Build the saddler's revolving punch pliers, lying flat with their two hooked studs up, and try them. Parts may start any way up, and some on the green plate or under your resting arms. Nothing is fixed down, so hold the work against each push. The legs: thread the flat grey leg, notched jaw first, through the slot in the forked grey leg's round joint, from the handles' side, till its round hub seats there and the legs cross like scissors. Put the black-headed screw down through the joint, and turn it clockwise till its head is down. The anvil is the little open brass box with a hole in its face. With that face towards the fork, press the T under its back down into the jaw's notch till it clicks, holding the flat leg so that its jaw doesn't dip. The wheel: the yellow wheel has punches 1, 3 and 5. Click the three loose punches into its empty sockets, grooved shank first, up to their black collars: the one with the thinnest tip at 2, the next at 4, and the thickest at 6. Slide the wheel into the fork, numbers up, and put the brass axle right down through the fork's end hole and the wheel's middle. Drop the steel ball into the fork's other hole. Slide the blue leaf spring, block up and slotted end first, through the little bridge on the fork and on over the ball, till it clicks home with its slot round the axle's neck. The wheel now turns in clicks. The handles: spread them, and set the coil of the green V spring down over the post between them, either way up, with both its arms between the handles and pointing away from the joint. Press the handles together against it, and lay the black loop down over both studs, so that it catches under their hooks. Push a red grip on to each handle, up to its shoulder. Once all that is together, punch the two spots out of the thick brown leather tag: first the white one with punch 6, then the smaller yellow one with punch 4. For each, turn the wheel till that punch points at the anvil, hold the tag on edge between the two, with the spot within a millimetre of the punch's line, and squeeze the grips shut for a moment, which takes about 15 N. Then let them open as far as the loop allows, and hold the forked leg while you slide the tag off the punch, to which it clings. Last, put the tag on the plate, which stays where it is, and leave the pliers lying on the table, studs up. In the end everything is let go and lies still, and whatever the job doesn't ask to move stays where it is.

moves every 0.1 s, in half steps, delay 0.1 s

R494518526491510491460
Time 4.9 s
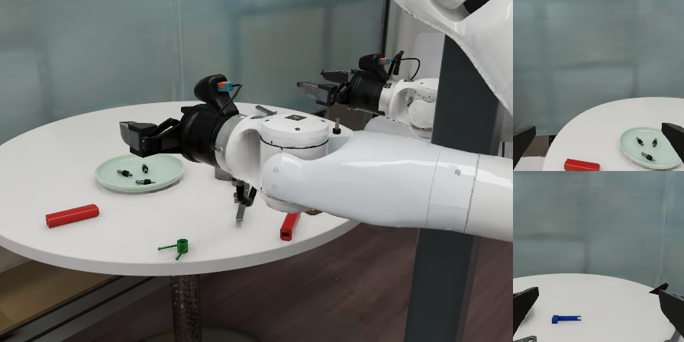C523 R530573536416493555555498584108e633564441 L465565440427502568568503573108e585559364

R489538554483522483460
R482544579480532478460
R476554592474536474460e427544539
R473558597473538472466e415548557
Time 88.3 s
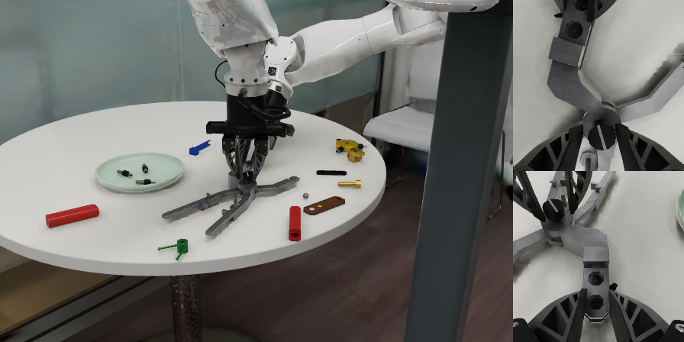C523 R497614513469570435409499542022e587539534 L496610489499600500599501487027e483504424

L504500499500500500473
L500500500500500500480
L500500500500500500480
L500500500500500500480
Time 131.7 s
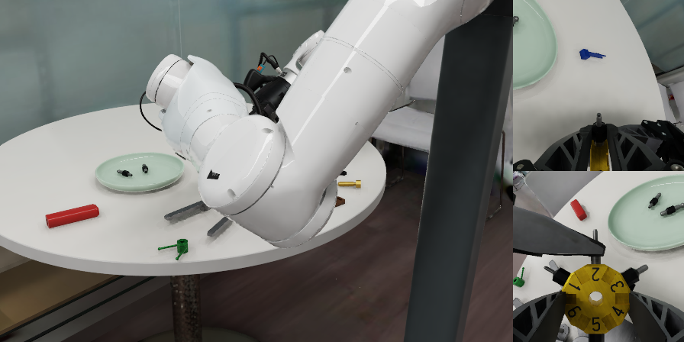C523 R487598498428557460484542589052e604528542 L481592500505554584554428543012e505559372

L516510499
L514508500
L512506499
L509506499
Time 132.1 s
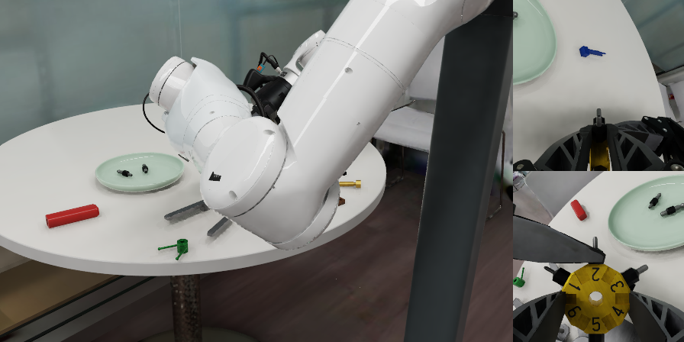C523 R487598498428557460484542589052e604528542 L482593500505554584554428543012e506560372

L509506499
L509506499
L509506499
L510506500
L509506499
L509506499
L510506498
L513508498
L513508498
L514508500
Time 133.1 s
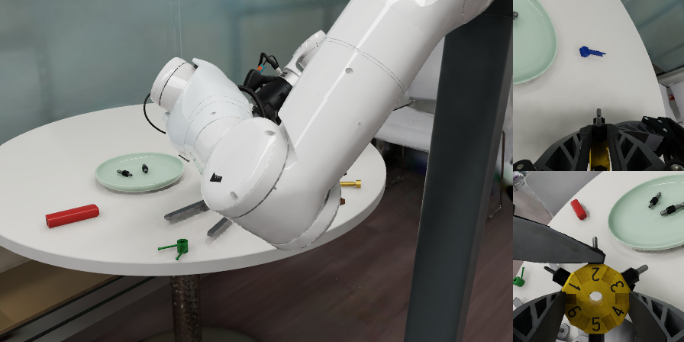C523 R487598498428557460484542589052e604528542 L482593500505554584554428543011e506560372

L514508500
L513508498
L513508498
L513506498
R498496501 L513506498
R498496501 L513506498
R498496501 L513506501
R497496500 L513506501
R497496500 L509504499
R498496501 L506502501
R497496502 L507502500499502498514
R497496502 L507502500499502498510
R498498501 L506502501499502498507
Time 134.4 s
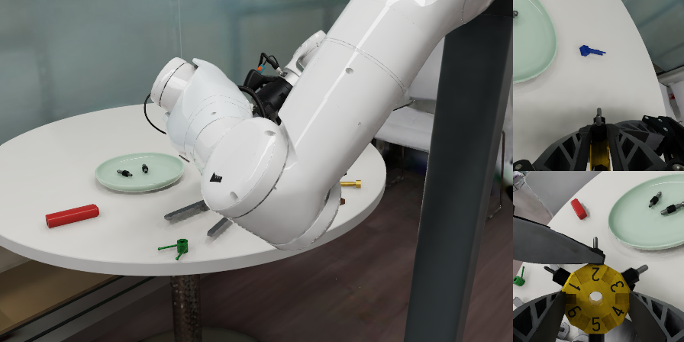C523 R486598499428557460484542589052e604527542 L483594500506555583554428543021e506560372

hold
R504504495
R504504495
R504504495 L498492494
R504504495 L499486484
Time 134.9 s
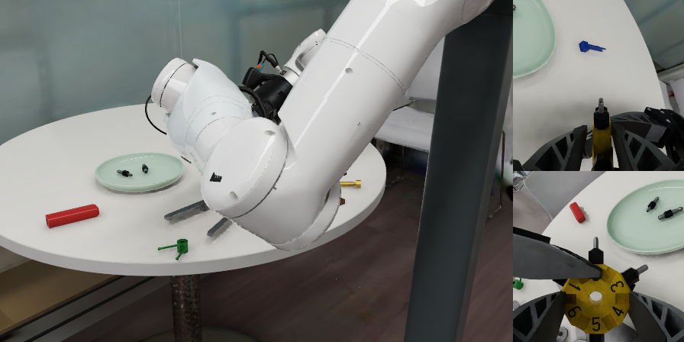C523 R486597499428557461484542590052e604527542 L483594500507555584554428543021e506559371

R504504495 L497478471
R504504495 L496474463
R502504496 L468470486496504515500
R502502496 L439470511491510528500
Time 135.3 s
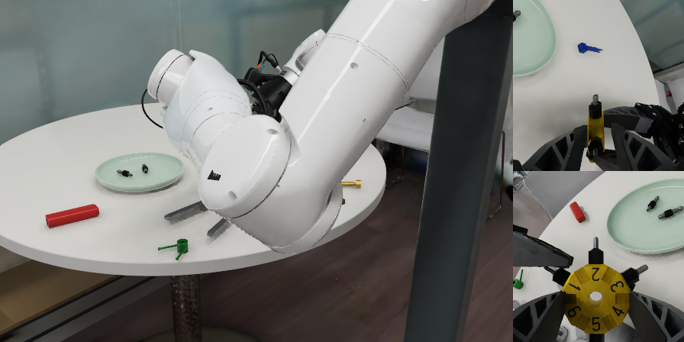C523 R486598499428557461484542589052e604527542 L482589495506556583557430543021e503556370

L405476535487514541500
L388486546484516547500
L388514549483518549500e433448571
L394538544483518549500e443444569
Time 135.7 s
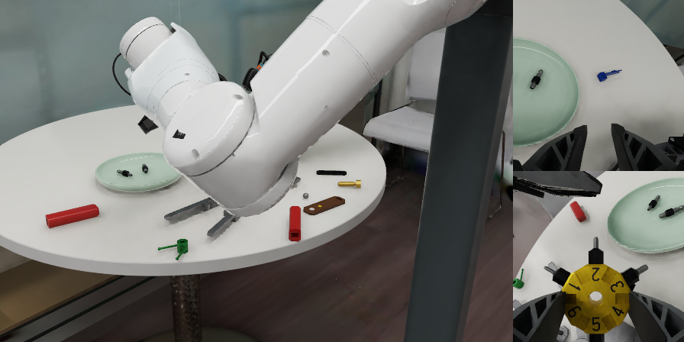C523 R486598499428557460484542589052e604527542 L461587503497564576580456541021e494551380

L410576531479518551500
L427594529481518550500
L457596518481518540500
L472584512484514533500
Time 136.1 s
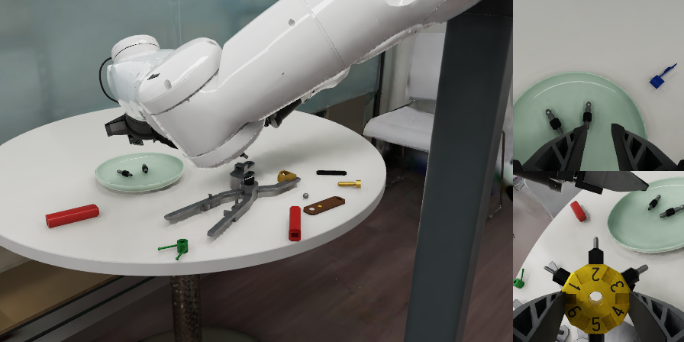C523 R487598499428557460484542589052e604527542 L446604508482570569594492533021e488545391

L487544506494508519500
L500516503498502504500
hold
hold
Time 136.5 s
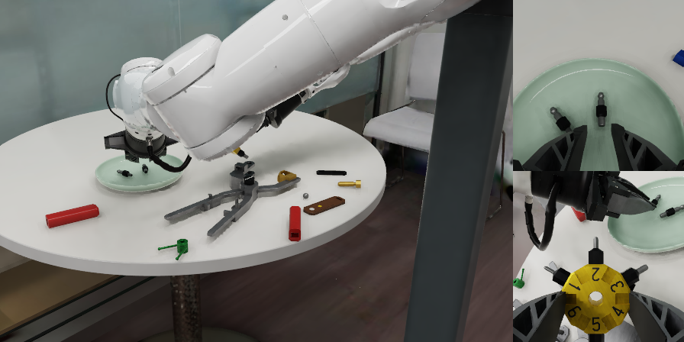C523 R487598499428557460484542589052e604527542 L444610509479571567595500530021e488545396

hold
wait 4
L499516516
L497532531
L501536533
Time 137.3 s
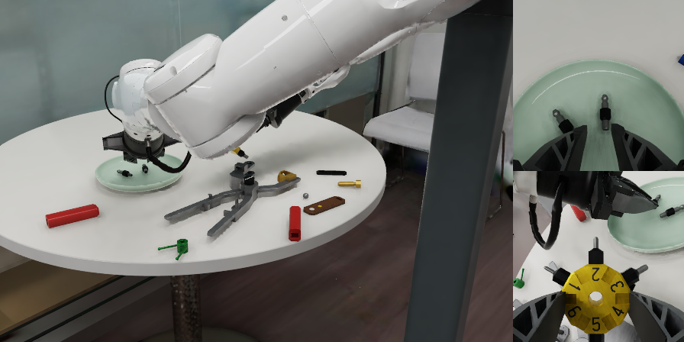C523 R487598499428557460484542589052e604527542 L443613512479571567595500530021e489545400

L499530530
L498522521
L499516516
L500508507
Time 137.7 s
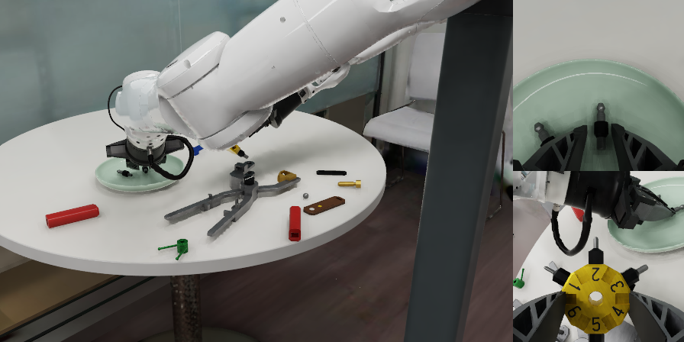C523 R487598499428557460484542589052e604527542 L442617516479571567595500530021e490545406

hold
L502500499500500500479
L502500499498500501479
L502502499500500500490
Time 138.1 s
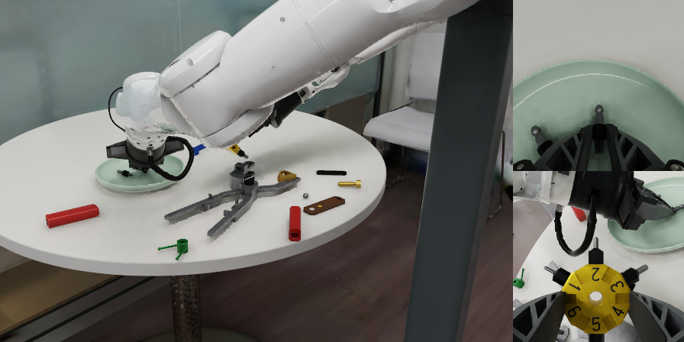C523 R487598499428557460484542589052e604527542 L442617516478571567595500531011e491545407

L500502500500502500490
L502502499500502500490
L500488500
L502478499
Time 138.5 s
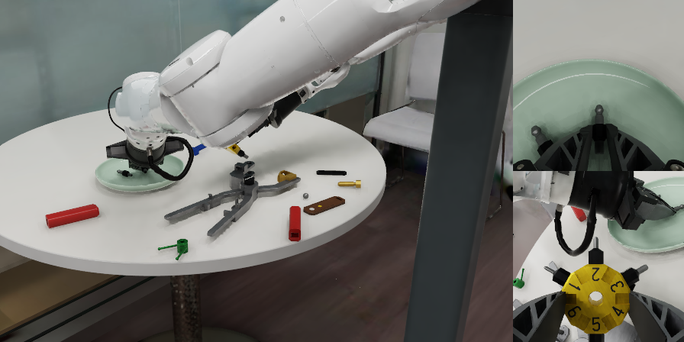C523 R487598499428557460484542589052e604528542 L443617516479571567595500530011e490545406

R498498504494504502490 L511470492505492482490
R497498507487508502490 L522472482508484465490
R495496511482512503490 L532470473511478449490
R493496515482514503490 L540466467513474438490
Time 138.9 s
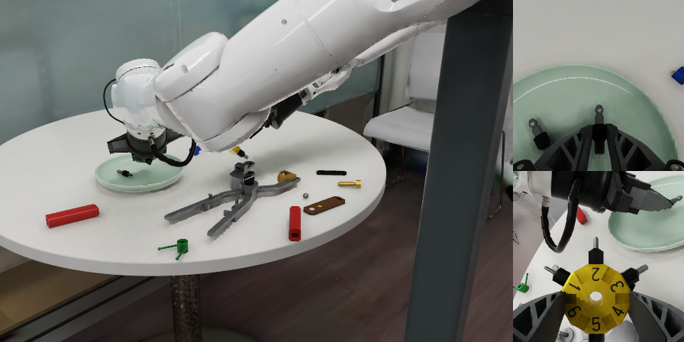C523 R486597499426553459488549586052e605528542 L447611514489572568589477538011e490546402

R493494515480514502490 L539460465513472435490
R493494515480514502490 L539460465513472435490
R493496517481514504490 L538460466513472435490
R493496515480514502490 L539460465515472434490
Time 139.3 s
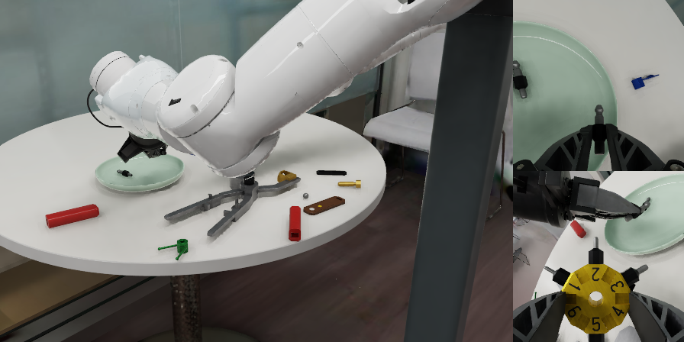C523 R485596501420545459496563578052e607531541 L457601507511565575553432551011e494552393

R494496516480516502490 L540460467515472434490
R493494515480516502490 L540462467513472435490e517516447
R495496513480514502490 L540462467513472435490e511506439
R493496515479514505490 L539468458510474437490
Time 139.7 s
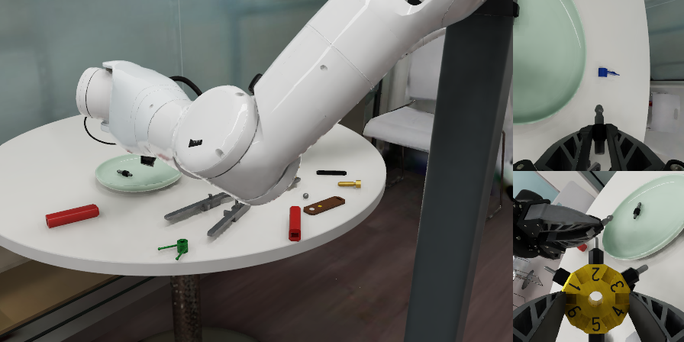C523 R484595503416539461502573568052e608532540 L464593502521550584510414549011e499557385

R494496516478514503490 L540468460510474434490
R495496513480514502490 L541466461511474436490
R492494513481514504490 L541466464511474436490
R492496513480514502490 L542466463510474434490
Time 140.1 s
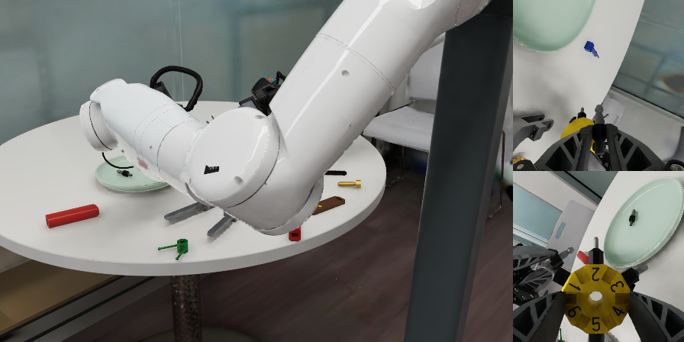C523 R483594506412531464507583556052e609535539 L473585495523531592459417538011e506560374

R493496515480514502490 L542464463510474434490
R492492513480514502490e510520490 L544464462511474436490e631568492
R494494512480514502490e509522489 L545464464513472435490e686594546
R495496513478516503490 L540454470518468431490
